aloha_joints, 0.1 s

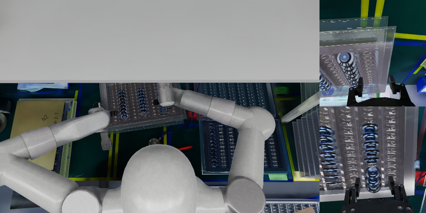R joints 74 19 -87 -88 148 28 -80, 444 -7 118, 22 3 -98, 14 -99 0, 56. L joints -103 63 127 -121 40 -10 -57, 395 255 125, 40 5 -91, -13 99 0, 52. Camera 36 4 1222, 33 0 -94, -1 -100 -1
[-1.797, 1.092, 2.209, -2.112, 0.699, -0.179, -0.992, 0.73, 1.284, 0.332, -1.511, -1.535, 2.589, 0.481, -1.388, 0.79]

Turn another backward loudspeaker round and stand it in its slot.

[-1.795, 1.092, 2.208, -2.112, 0.700, -0.179, -0.992, 0.74, 1.274, 0.330, -1.513, -1.527, 2.578, 0.484, -1.379, 0.79]
